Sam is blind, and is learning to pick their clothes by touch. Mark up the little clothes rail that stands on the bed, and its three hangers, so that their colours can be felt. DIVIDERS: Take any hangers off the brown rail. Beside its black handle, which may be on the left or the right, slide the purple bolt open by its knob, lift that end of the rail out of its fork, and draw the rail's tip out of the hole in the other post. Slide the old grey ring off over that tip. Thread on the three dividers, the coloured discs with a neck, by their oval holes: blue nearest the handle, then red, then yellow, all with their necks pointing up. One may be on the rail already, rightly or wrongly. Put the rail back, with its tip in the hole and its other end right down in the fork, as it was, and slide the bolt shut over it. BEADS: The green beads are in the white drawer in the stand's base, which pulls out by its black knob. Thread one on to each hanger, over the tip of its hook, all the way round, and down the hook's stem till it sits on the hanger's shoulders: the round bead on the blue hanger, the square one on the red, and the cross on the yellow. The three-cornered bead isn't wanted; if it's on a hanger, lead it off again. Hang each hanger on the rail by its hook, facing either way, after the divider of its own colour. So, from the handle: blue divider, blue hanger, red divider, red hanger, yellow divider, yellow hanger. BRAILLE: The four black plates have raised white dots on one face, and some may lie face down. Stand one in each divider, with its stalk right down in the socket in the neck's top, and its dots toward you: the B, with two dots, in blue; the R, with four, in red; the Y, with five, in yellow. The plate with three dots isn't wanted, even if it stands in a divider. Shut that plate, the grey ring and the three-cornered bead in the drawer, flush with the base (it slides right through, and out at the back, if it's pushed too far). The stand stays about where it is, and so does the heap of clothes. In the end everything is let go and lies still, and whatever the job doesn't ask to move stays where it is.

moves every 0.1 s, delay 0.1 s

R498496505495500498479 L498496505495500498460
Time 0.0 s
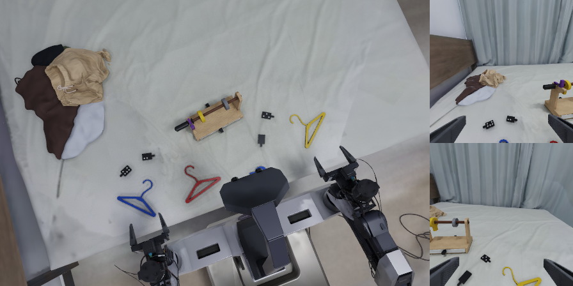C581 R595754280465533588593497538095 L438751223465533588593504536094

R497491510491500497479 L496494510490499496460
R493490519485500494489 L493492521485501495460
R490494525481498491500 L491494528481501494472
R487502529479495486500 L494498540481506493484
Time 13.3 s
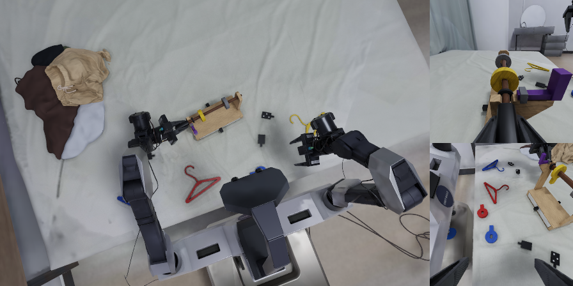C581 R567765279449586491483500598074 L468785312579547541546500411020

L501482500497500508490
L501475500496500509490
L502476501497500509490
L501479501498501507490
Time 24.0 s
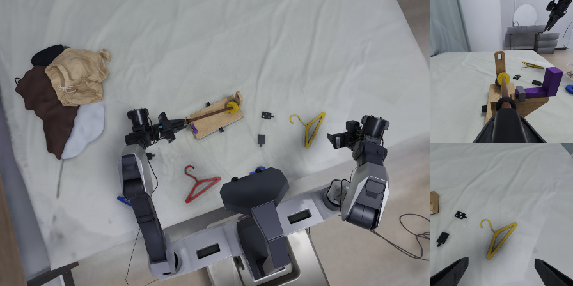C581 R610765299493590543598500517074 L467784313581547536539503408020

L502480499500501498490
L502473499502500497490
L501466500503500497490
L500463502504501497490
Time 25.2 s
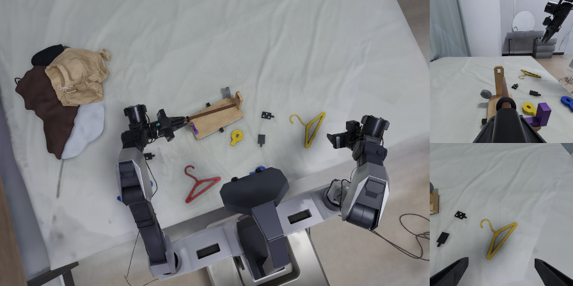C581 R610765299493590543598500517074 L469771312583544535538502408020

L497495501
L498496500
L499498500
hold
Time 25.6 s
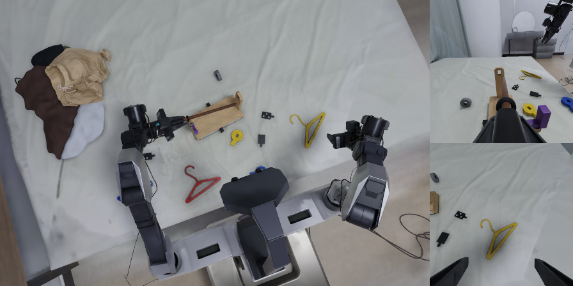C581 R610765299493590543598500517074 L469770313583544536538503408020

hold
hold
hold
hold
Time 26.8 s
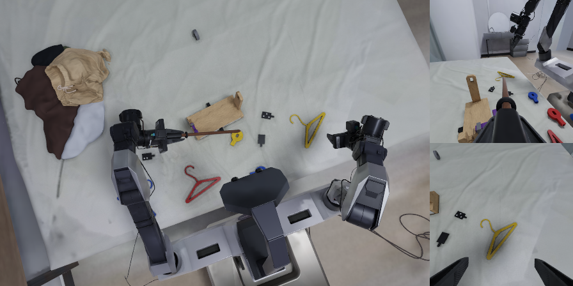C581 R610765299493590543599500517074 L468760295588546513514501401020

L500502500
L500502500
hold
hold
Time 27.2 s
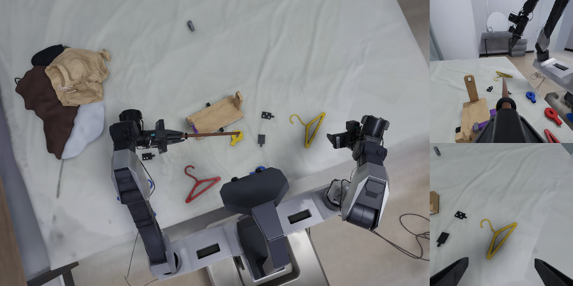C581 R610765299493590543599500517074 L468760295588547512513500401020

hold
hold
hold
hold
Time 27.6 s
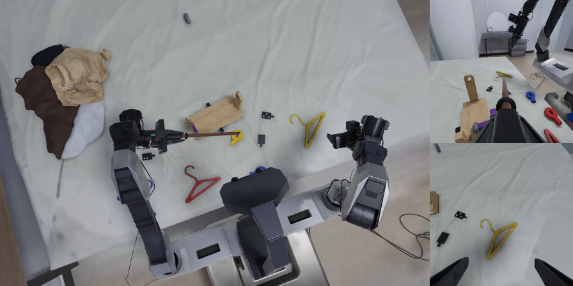C581 R610765299493590543599500517074 L468760295588547512513500401020

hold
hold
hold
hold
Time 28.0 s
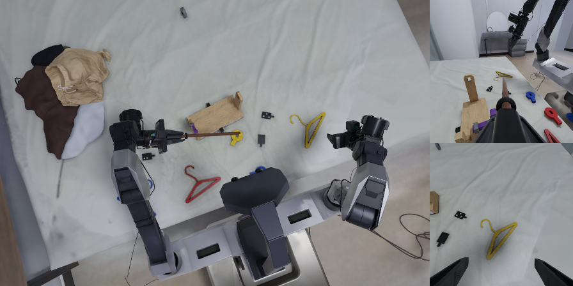C581 R610765299493590543599500517074 L468760295588547512513500401020

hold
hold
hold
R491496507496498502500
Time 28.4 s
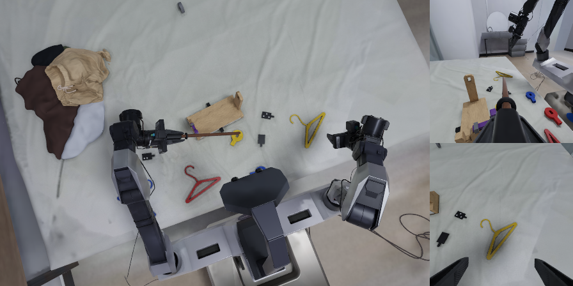C581 R610765299493590543599500517074 L468760295588547512513500401020

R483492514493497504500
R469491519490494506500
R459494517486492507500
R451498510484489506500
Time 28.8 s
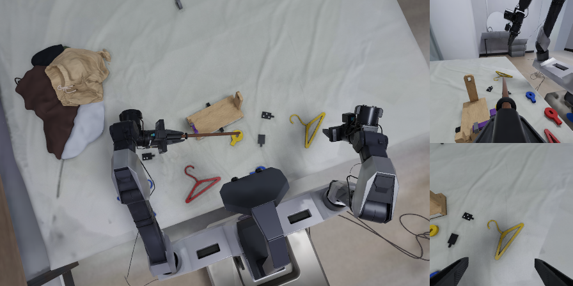C581 R602762304487593534598507518074 L468760295588547512513500401020

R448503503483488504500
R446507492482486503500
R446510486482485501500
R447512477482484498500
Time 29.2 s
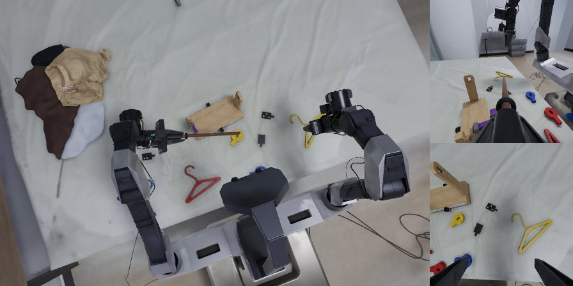C581 R584762304480597510594516528074 L468760295588547512513500401020

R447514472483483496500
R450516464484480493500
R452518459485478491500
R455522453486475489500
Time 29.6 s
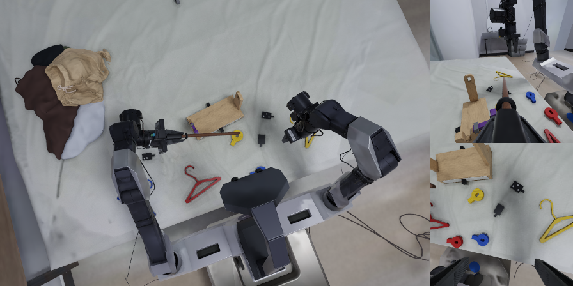C581 R565767293487598486588518544074 L468760295588547512513500401020

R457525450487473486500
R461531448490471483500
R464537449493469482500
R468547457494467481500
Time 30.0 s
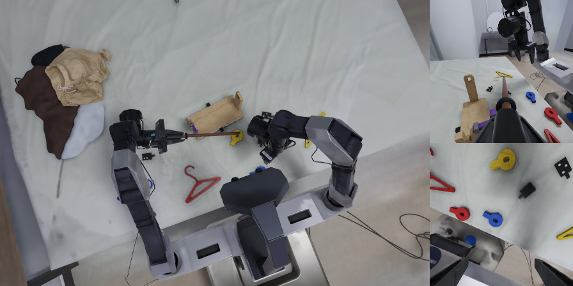C581 R549776276513595473571510570074 L468760295588547512513500401020

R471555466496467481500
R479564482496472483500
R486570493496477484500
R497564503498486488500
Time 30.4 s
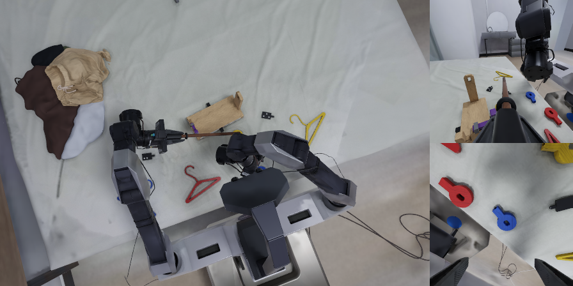C581 R538795266542589481538502592074 L468760295588547512513500401020

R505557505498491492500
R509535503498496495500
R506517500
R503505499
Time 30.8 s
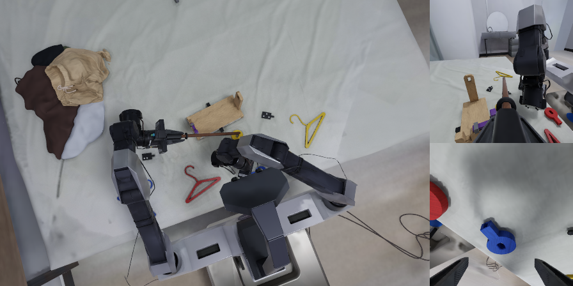C581 R539813268553584485528500596074 L468760295588547512513500401020

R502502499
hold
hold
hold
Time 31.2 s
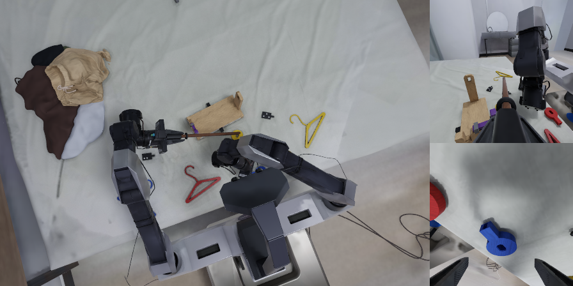C581 R540814268553584484528500596074 L468760295588547512513500401020

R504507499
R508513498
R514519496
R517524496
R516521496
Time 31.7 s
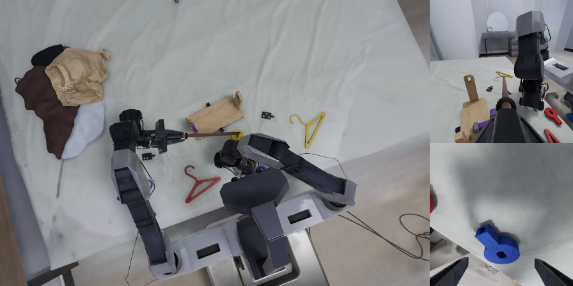C581 R543819267552584484528501596074 L468760295588547512513500401020

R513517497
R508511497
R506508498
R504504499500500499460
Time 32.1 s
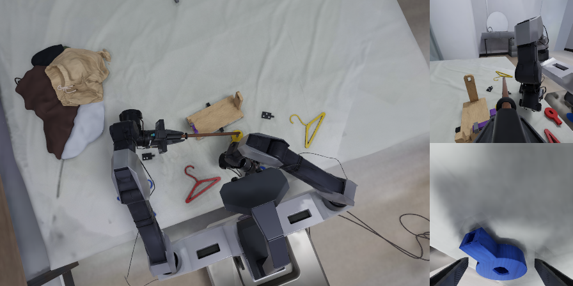C581 R547825266552584484528501596074 L468760295588547512513500401020

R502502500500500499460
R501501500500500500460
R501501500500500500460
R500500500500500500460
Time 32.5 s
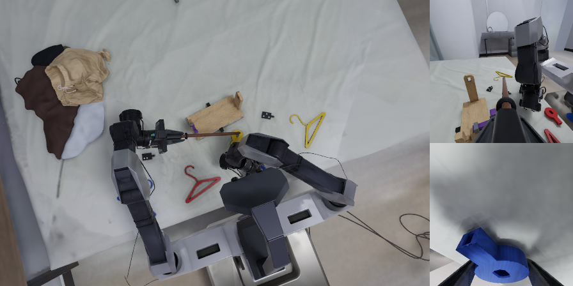C581 R547826266553584484528501596052 L468760295588547512513500401020

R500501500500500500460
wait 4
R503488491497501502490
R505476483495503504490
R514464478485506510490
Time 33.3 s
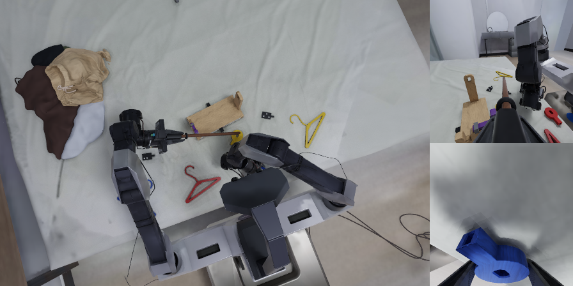C581 R549825263552583481529503596052 L468760295588547512513500401020

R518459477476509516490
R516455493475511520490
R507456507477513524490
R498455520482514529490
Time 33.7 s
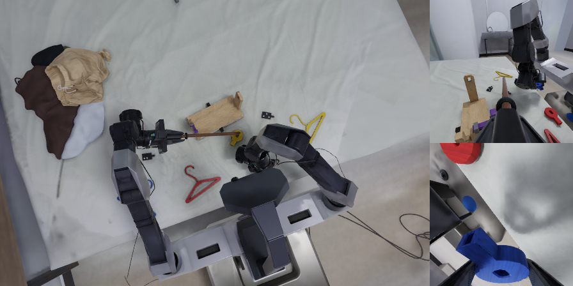C581 R555810255529580448533543584052 L468760295588547512513500401020

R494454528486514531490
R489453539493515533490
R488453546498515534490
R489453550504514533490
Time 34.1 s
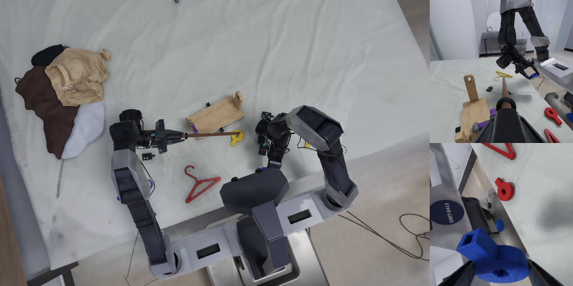C581 R551793266483571431519571568052 L468760295588547512513500401020

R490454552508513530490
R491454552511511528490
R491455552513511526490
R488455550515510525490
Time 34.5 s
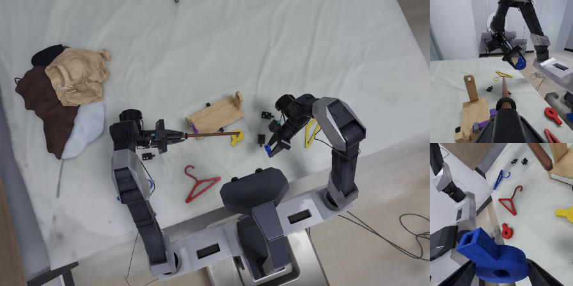C581 R546776286444561443499568574052 L468760295588547512513500401020

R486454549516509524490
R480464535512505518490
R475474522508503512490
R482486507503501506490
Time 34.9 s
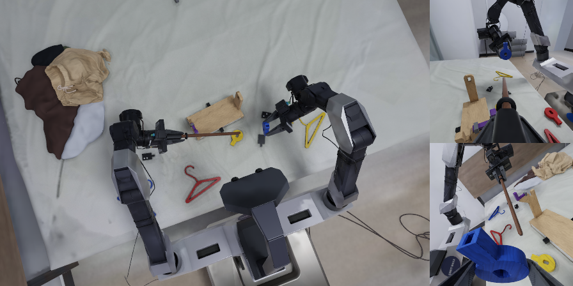C581 R540761303423550461490552585052 L468760295588547512513500401020

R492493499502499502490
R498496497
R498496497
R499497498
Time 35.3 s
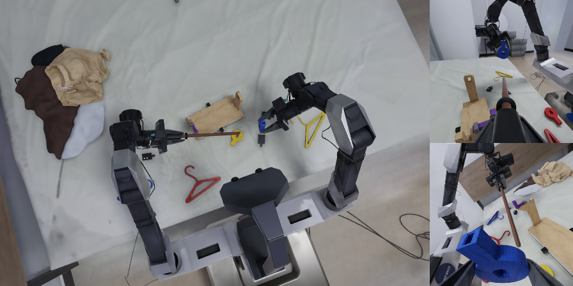C581 R537759304421548462489549586052 L468760295588547512513500401020

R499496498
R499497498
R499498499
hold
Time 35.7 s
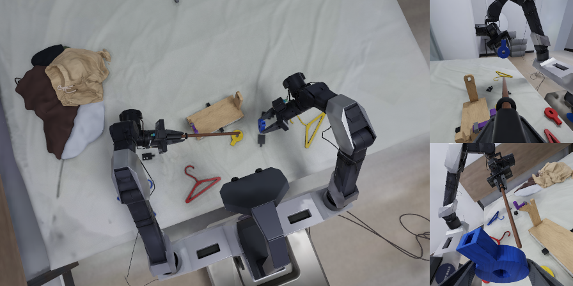C581 R537759304421548462488549586052 L468760295588547512513500401020

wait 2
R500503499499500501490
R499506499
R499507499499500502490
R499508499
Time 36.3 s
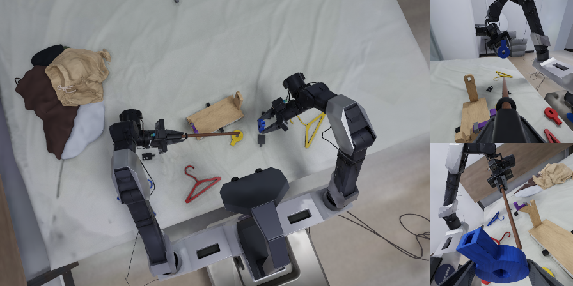C581 R536759304420547462488549586052 L468760295588547512513500401020

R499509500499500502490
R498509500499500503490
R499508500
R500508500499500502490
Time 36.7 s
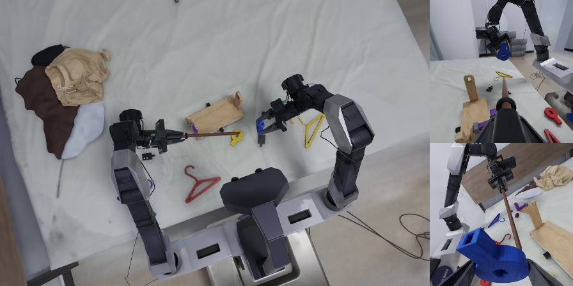C581 R535761303419544462486549586052 L468760295588547512513500401020

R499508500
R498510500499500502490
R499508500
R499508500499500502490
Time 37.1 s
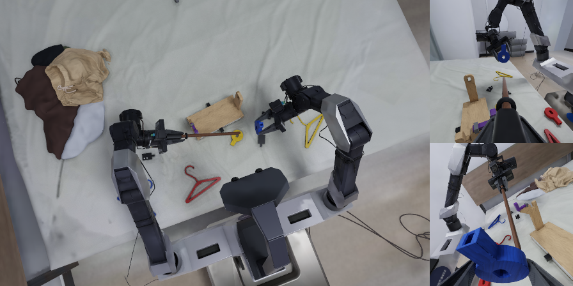C581 R535763303418542461484549586052 L468760295588547512513500401020

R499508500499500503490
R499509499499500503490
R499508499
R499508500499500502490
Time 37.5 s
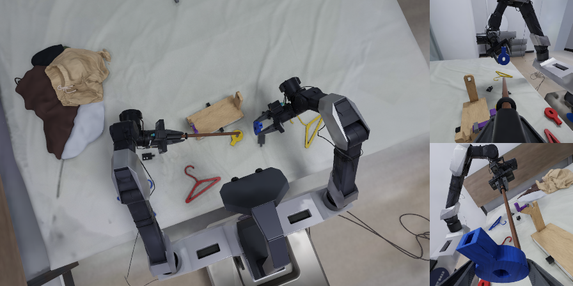C581 R534766303416538461482549585052 L468760295588547512513500401020

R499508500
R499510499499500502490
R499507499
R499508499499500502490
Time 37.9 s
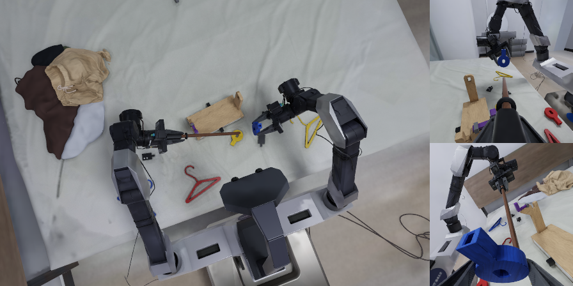C581 R533768303415536460481549585052 L468760295588547512513500401020

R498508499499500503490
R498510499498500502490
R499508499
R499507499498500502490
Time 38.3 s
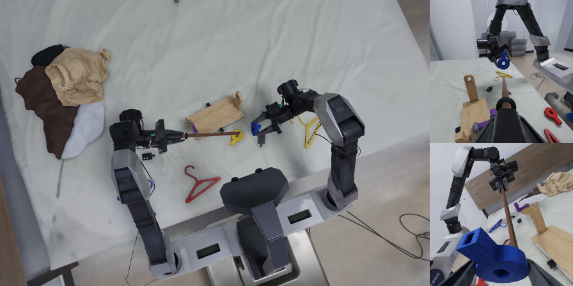C581 R532770303414533460479549585052 L468760295588547512513500401020

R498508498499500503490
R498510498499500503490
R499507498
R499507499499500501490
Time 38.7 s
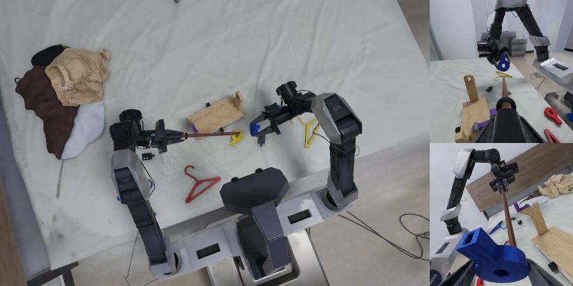C581 R532772303413529460477548585052 L468760295588547512513500401020

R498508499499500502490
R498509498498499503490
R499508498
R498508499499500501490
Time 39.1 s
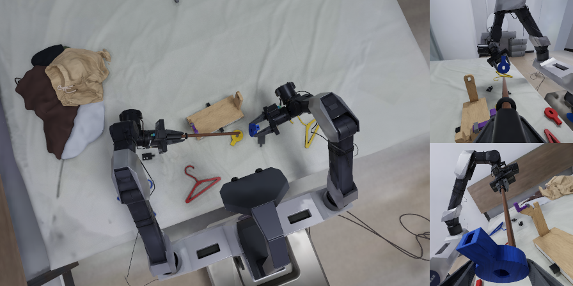C581 R531774303412526459476549584052 L468760295588547512513500401020

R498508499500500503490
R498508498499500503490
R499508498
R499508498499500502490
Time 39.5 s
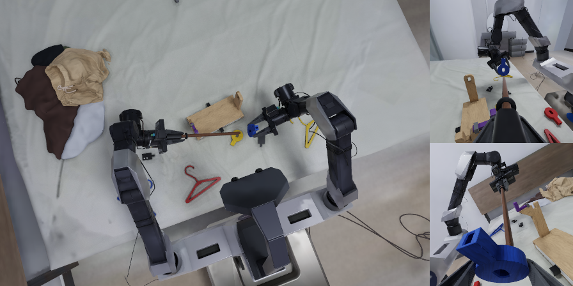C581 R530777303412523460474548584052 L468760295588547512513500401020

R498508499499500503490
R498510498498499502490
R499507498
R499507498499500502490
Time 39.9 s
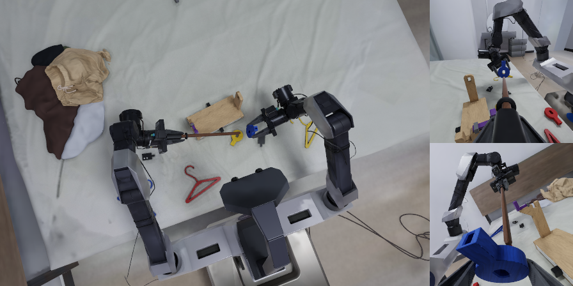C581 R529779303411520459473548583052 L468760295588547512513500401020

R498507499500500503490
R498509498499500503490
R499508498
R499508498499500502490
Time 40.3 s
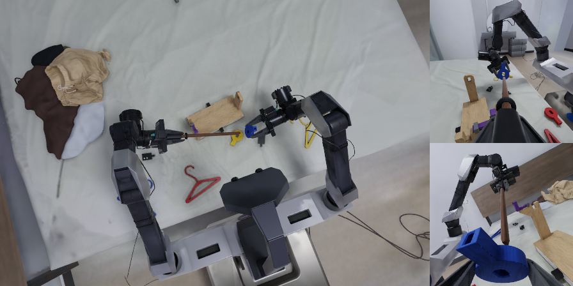C581 R528781303410517459471547583052 L468760295588547512513500401020

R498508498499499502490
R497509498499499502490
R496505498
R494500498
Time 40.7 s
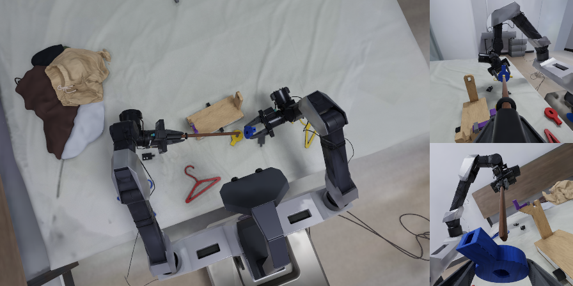C581 R527783303410514458469547583052 L468760295588547512513500401020

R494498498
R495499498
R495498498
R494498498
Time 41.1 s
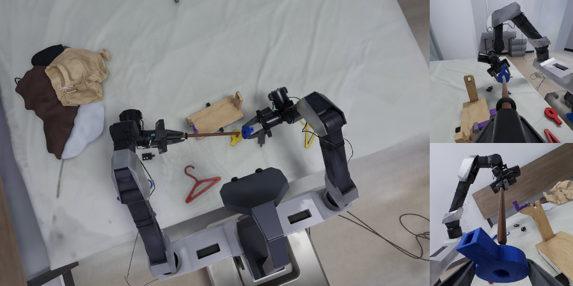C581 R525783302410514458469547582052 L468760295588547512513500401020

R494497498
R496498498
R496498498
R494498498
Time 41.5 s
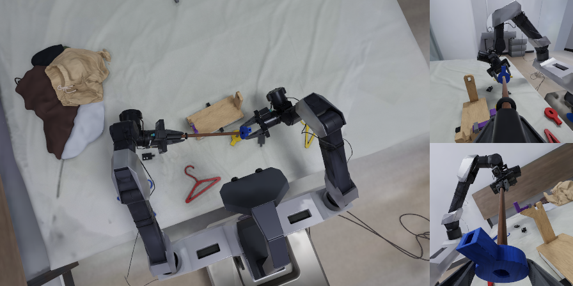C581 R523782302410514458469547582052 L468760295588547512513500401020

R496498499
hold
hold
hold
